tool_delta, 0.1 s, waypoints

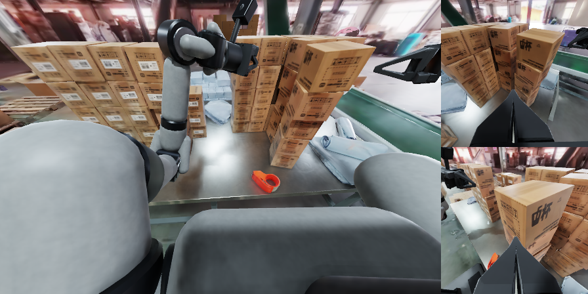R 451 91 403, -73 27 63, 65 0 76, 0. L 105 87 451, 77 26 58, 60 0 -80, 0. Base. Camera 655, -1 70 71, 100 1 0

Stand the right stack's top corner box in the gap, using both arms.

R499500501499499501501 L500500500498500500501 B514503500
